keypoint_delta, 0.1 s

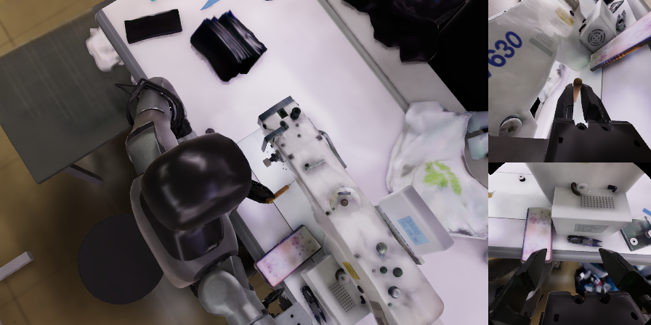R 108 958 -136, 54 74 40, 60 0 -80, 81. L 59 974 107, 90 15 -40, -36 79 -50, 11. Camera 1051, 0 98 19, 100 0 0

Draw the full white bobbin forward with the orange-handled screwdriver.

R500500500497500504502500497 L514502497508487511498505500
